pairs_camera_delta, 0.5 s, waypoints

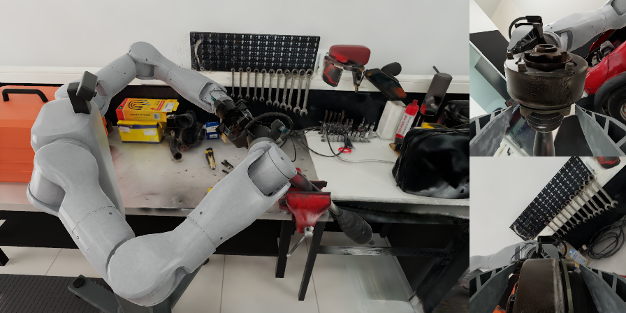R 60 -95 839, -6 -51 86, 68 61 41, 65. L 30 -82 912, 40 52 -75, -70 71 11, 63. Camera 808, 0 -81 -59

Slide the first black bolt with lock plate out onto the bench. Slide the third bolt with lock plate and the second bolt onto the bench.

R: position x=+6 y=+5 z=+5 rotation rx=+0.1 ry=+0.0 rz=-0.2 grip=+1 | L: position x=+3 y=+6 z=-9 rotation rx=+0.0 ry=+0.4 rz=+0.3 grip=-16
